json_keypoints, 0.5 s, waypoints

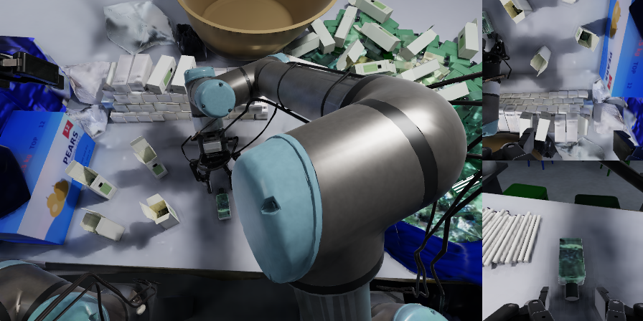R 333 74 18, -65 -14 -74, -20 98 0, 56. L 374 352 402, 44 -1 -90, 2 100 0, 88. Camera 70 -6 756, 43 3 -90, 3 -100 -2
{"right": {"points": [411.2, 90.6, 107.4, 340.4, 36.8, 18.3, 324.9, 111.6, 18.1]}, "left": {"points": [321.0, 353.4, 509.5, 375.3, 405.8, 401.8, 372.8, 298.2, 402.0]}}

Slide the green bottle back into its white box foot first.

{"right": {"points": [410.6, 89.6, 107.3, 335.4, 56.4, 18.1, 328.4, 91.6, 18.1]}}
